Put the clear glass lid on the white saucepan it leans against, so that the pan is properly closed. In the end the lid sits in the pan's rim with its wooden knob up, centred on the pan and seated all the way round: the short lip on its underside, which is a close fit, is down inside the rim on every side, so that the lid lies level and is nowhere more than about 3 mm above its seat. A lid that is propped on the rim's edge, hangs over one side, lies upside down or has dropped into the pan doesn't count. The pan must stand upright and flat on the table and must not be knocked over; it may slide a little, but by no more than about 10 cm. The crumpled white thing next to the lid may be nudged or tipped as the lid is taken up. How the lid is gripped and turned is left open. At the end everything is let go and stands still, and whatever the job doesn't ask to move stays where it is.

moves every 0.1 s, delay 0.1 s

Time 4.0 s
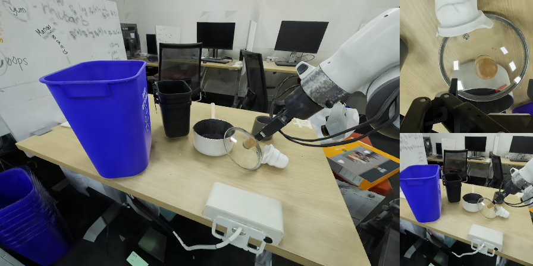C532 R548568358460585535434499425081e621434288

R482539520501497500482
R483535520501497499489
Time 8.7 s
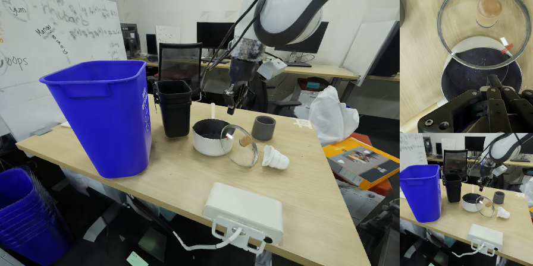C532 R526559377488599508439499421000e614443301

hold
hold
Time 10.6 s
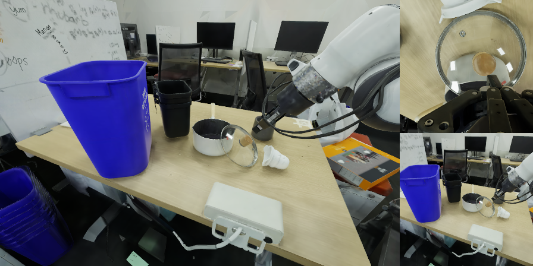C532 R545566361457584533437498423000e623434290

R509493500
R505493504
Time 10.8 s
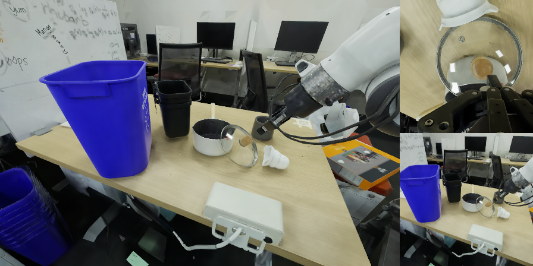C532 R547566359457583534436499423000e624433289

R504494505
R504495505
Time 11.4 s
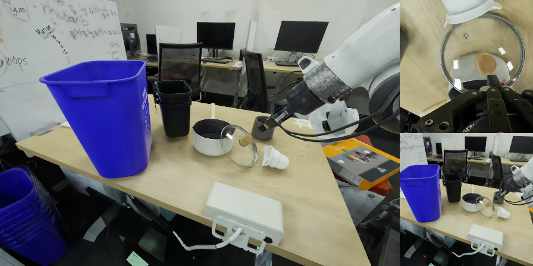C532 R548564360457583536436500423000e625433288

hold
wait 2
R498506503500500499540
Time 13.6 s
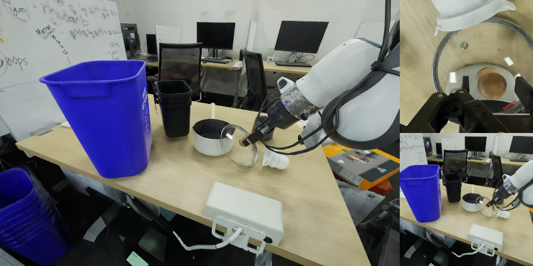C532 R542579365458584534436499423060e615442300

R494509508
R494507507
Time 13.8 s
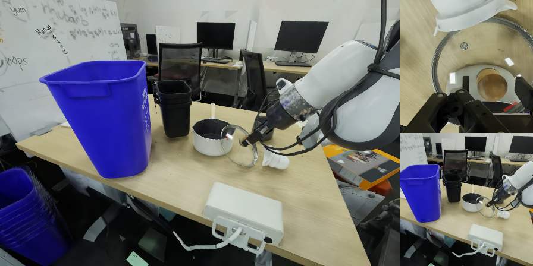C532 R541579365458584534436499423060e614443301

R495507506
R496505504
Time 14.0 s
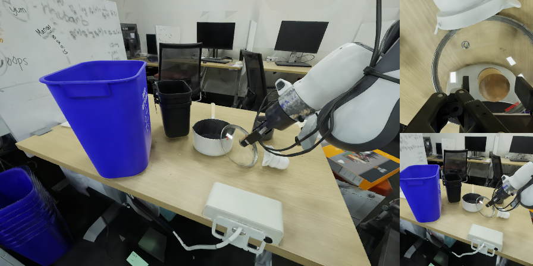C532 R541580366457583535436499423060e613444302

R498503502
hold
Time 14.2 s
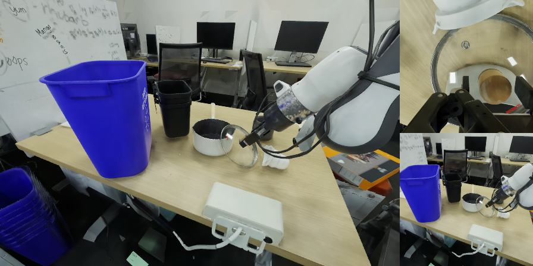C532 R540581367457583535436499423060e612445303

hold
R501498499
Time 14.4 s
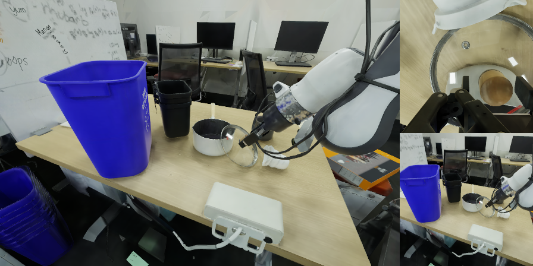C532 R540582367457583535436500423060e612445303

R501498499
R501498499
R501498499
R501498499
R501498499
R501498499
R501498499
R501498499
R501499498
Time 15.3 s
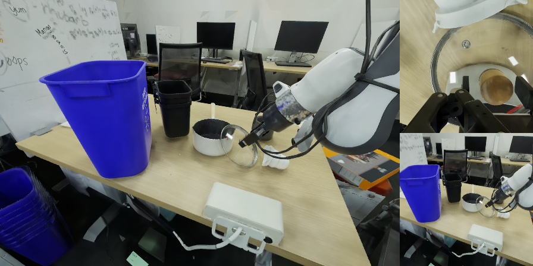C532 R540581367457583535436500423060e612445303

R501499498
R502500498
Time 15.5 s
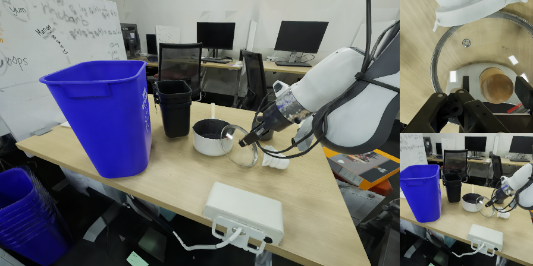C532 R540581367456583536436500423060e612445303

R502500498
R502501497
R502501498
R501500498
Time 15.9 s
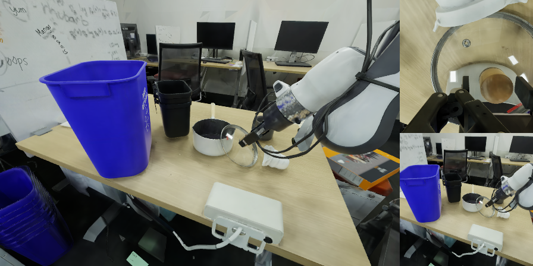C532 R540581367457583536436500423060e612445303

hold
hold
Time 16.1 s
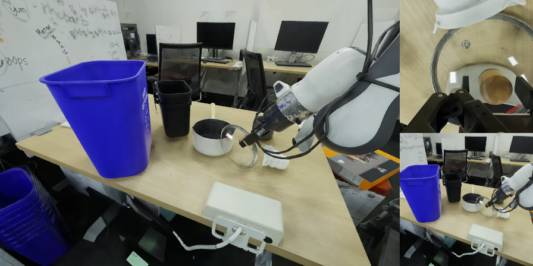C532 R540581367457583536436500423060e612445303

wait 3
R500501500500500500460
R500501500500500500460
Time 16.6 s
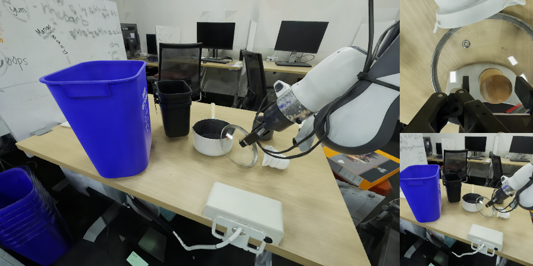C532 R540581367457583536436500423058e612445303

R500501500500500500460
R500501500500500500460
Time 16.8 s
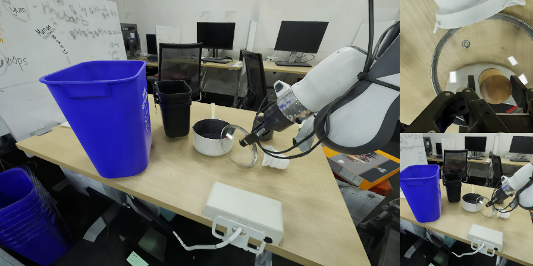C532 R540581367457583536436500423043e612445303

R500501500500500500461
R500501500500500500463
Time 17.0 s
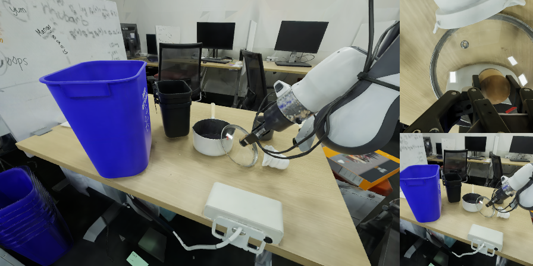C532 R540581367457583536436500423037e612445303

R500501500500500500463
R500501500500500500463
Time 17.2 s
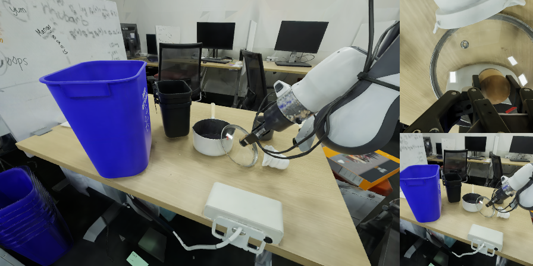C532 R540581367457583536436500423037e612445302

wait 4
R499493501
R497486503499500499490
R494475506495500494490
R489465510491500490490
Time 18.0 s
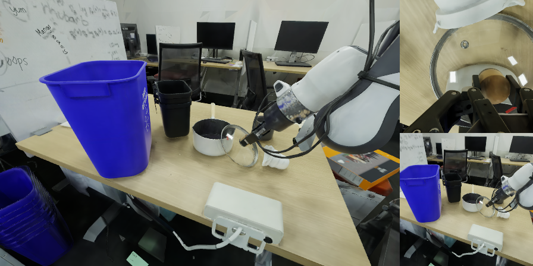C532 R540581366458584535437500423037e613444302

R481456519488501486490
R473449527487502485490
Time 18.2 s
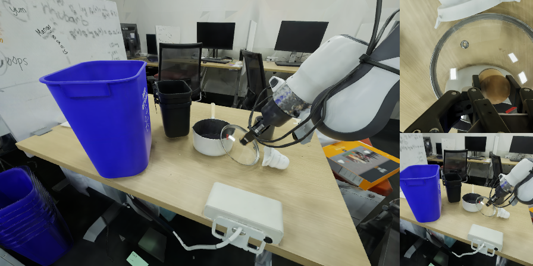C532 R539578367463588529438500422037e614441298

R468452534487502485490
R463459537487502485490
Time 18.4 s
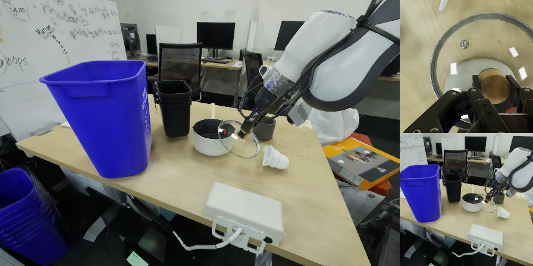C532 R537572369472593523438500422037e615439295

R466473532489502488490
R466483533490503489490
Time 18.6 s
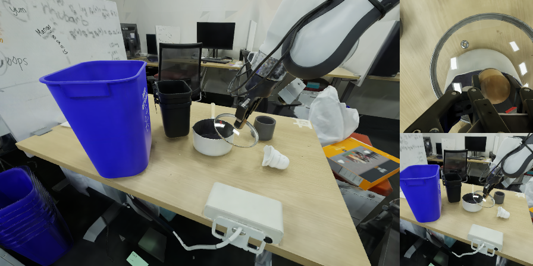C532 R533565372480597516438500422037e615438294

R468493535490503489490
R471498536491503489490
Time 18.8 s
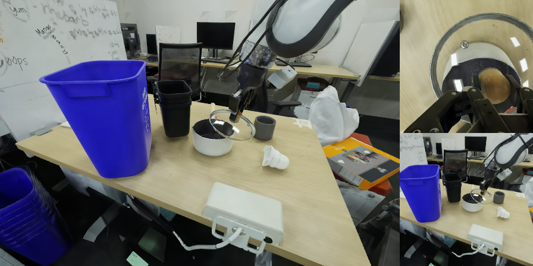C532 R529561374485598510438499422037e613440296

R477501534494502491490
R480502533496502491490
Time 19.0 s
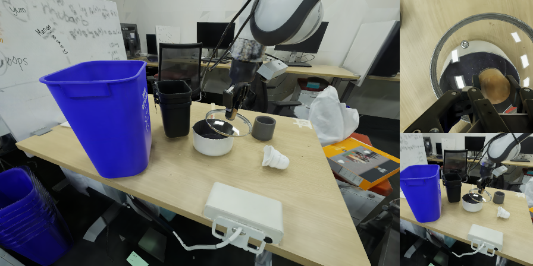C532 R526560376490599504438497422037e610443299

R483502531497502491490
R485501530497503491490
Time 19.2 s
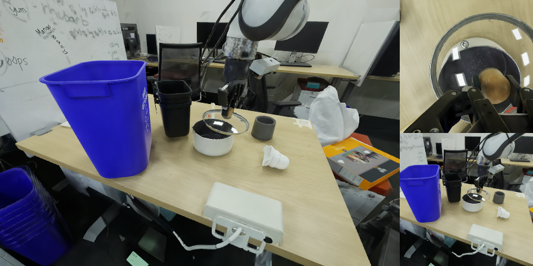C532 R524560378493600500438496422037e607447302

R486500529498503492490
R487501528499503492490
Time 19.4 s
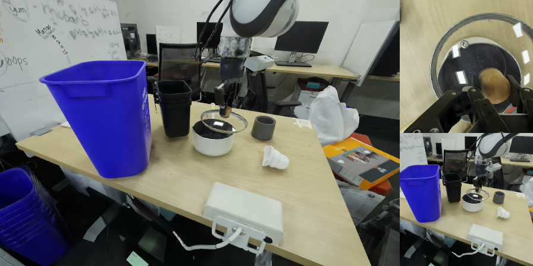C532 R522560380497600497438495422037e605450305

R491502525501503494490
R492502524501503494490
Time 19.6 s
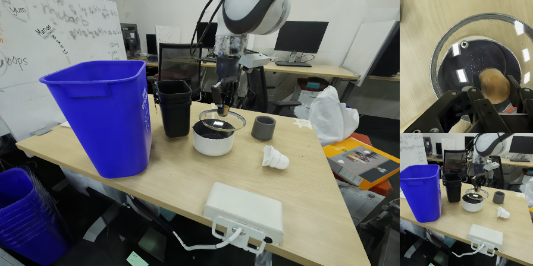C532 R520560381499600494438495422037e603453307

R492502524501503494490
R492501524500503493490
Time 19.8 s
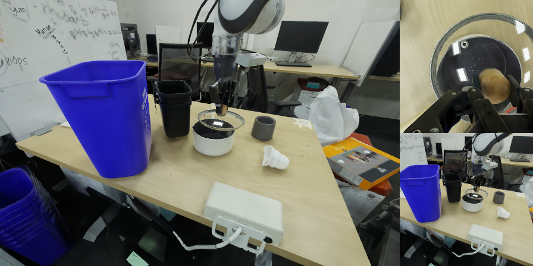C532 R519560382501600493438495422037e601455308

R494501523502503494490
R495503522503503495490
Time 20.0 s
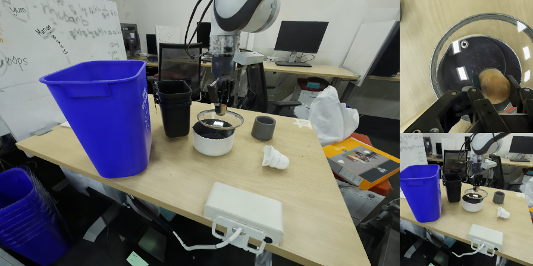C532 R519559382503600491438494422037e600458309

R497503520504503496490
R499503518504503497490
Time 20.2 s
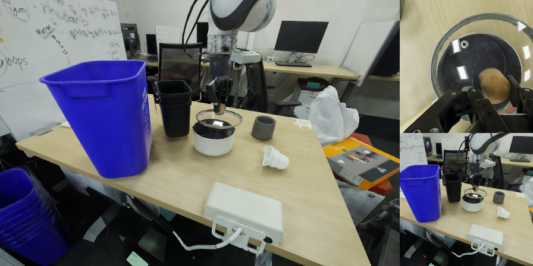C532 R518559383504599490438494422037e599460310

R501502517504503497490
R502501516504503497490
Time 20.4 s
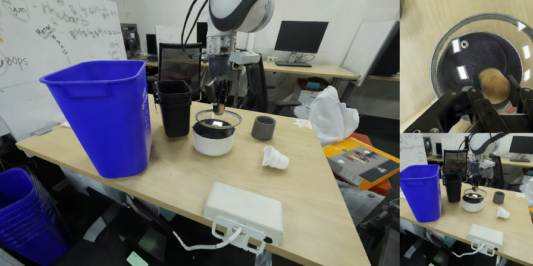C532 R517560384504599490438495422037e598461311

R501501514503502497490
R499501509502502498490
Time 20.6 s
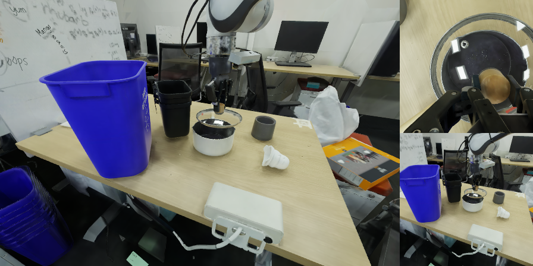C532 R518560386505600492437497422037e598461311

R498501505
R498500502
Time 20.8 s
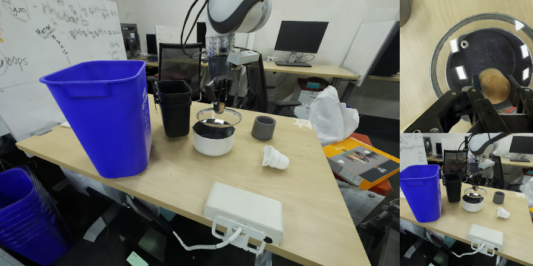C532 R518560387507600493436499423037e597463311

hold
hold
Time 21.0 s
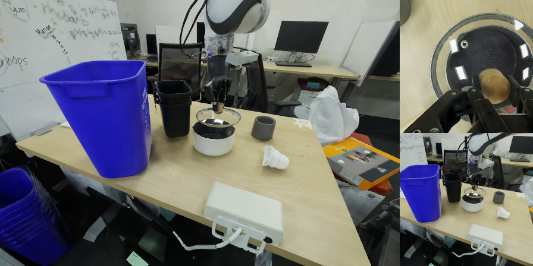C532 R517560388507600493436499423037e597463312

R502499499
R502499499
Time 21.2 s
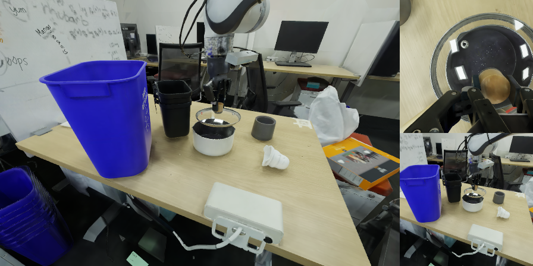C532 R517560388507600493436499424037e597464312

R502500498
R498507497
R494515495
R491522494
R489527495
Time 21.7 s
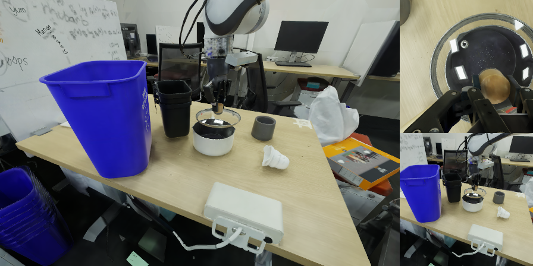C532 R517562387507599493436499423037e596464312

R490526499
R491523503
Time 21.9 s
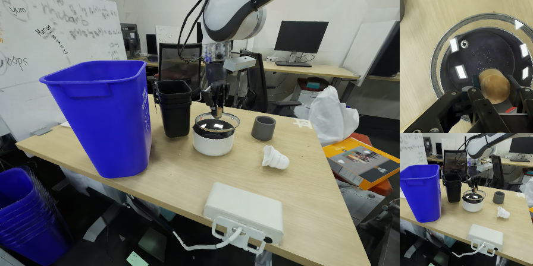C532 R516565386508599492436499423037e595466312

R493517506502500502490
R494513506503500502490
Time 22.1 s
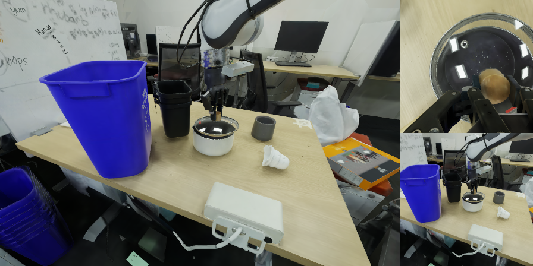C532 R516569385508599491436499423037e595467313

R494509506503500502490
R494506505502500502490
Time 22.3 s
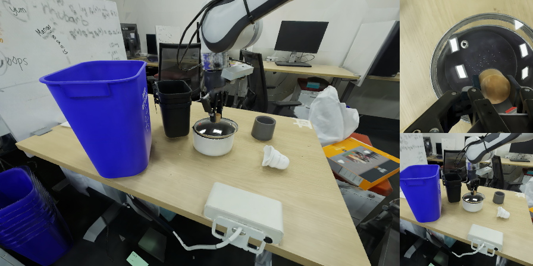C532 R516570385508599492436499423037e594468313

R493505506
R492505508
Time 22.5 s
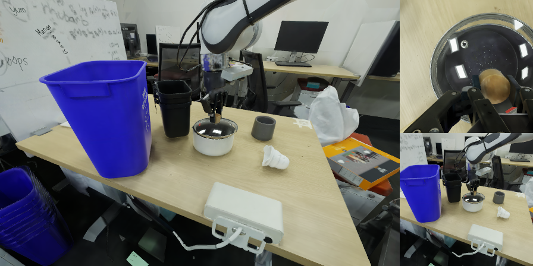C532 R515571386508599492436499423037e594468313

R491506509
R490506509
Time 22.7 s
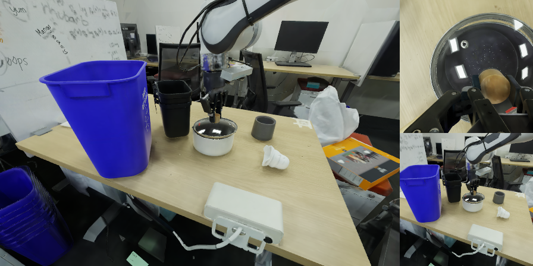C532 R515571386508599492436499423037e594469313

R491507508
R492507508
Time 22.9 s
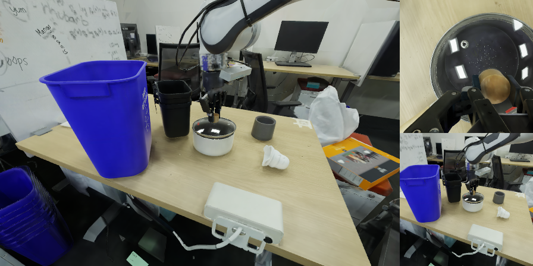C532 R514571387507599493436499423037e593470314

R494507505502500502490
R496507503503500503490
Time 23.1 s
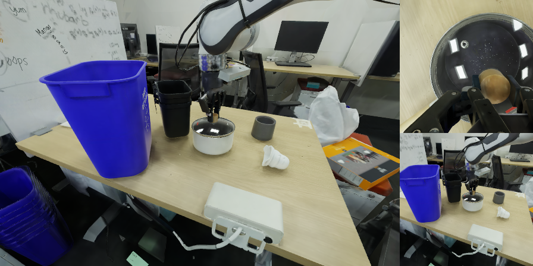C532 R513571388507600493436499423037e593471314

R497507502503500503490
R497507502503500503490
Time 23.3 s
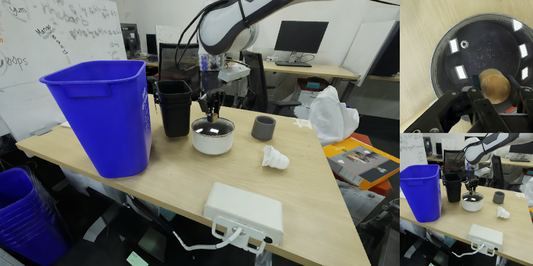C532 R513571388507600493436499423037e593471314

R499507501502500502490
R500506500
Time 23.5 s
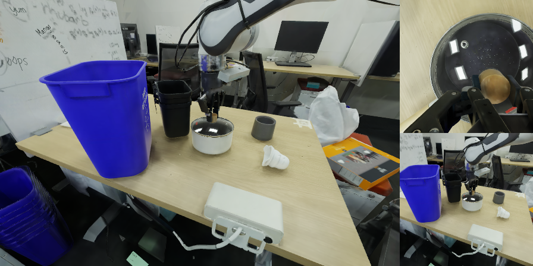C532 R513571388506600494436499423037e593471314

R500506500
R500506499
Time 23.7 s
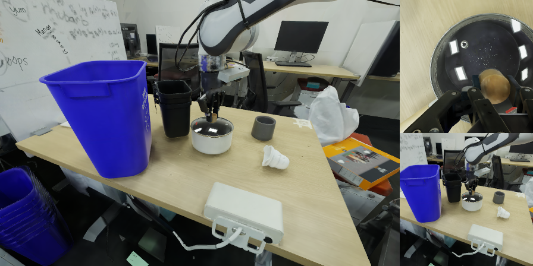C532 R512572389506600494436499423037e593471314

R501505499
R502505499
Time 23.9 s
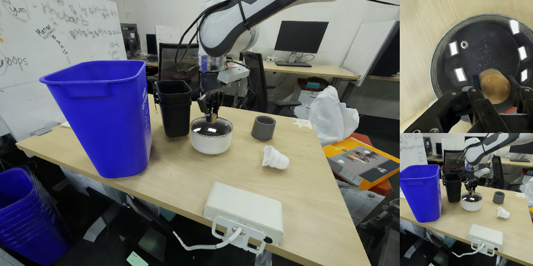C532 R512572389505600495436499423037e593471314

R502505499
R501505499
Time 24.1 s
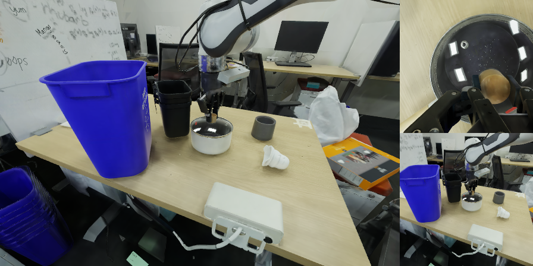C532 R512572389505600495436500423037e593470314

R501502500
R500499500
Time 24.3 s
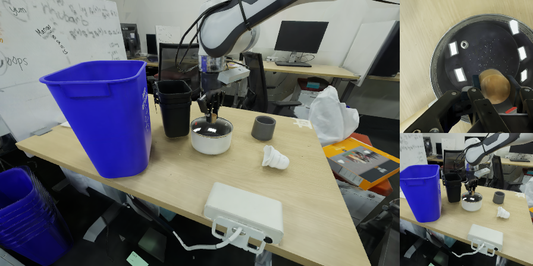C532 R512572389505600495436500423037e593470314

R500499500500500501515
R500499500500500500515
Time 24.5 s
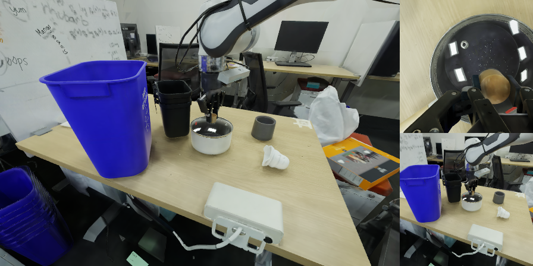C532 R512572389505600495436500423037e593470314

R500499500500500500515
R501499500500500500509
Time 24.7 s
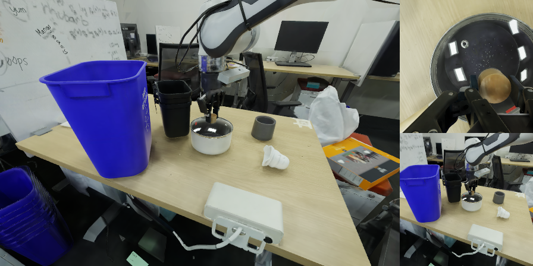C532 R512572389505600496436500423046e593470314

hold
hold
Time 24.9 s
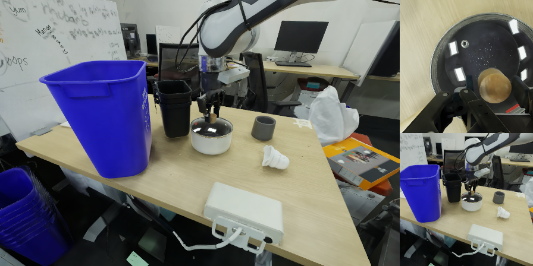C532 R512572389505600496436500423052e593470314

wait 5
R500478499500499500514
R500457499500499500514
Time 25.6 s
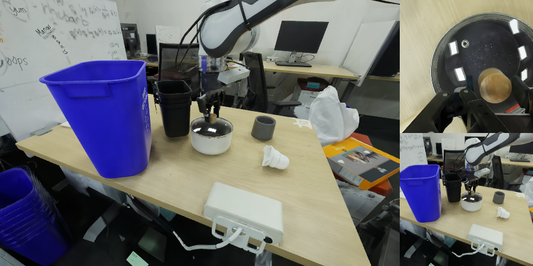C532 R512572389505600496436500423053e593470314

R505437495500499500512
R510425488
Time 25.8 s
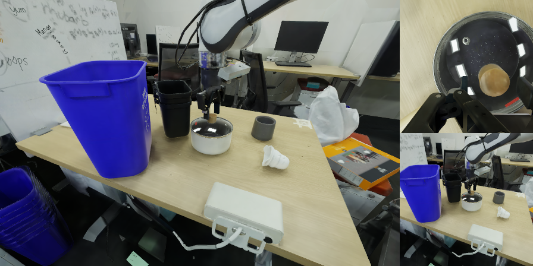C532 R512567390504600497436501423064e594468313

R509443487
R508466487497500500500
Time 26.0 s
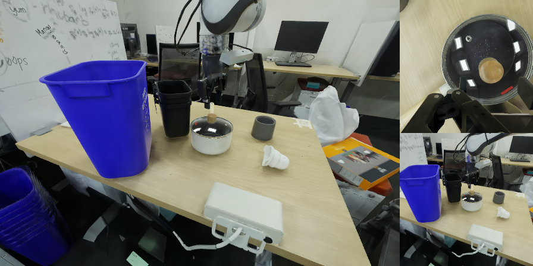C532 R513556390505600499436502423066e595463310

R506489488496500500500
R504503490495500500500
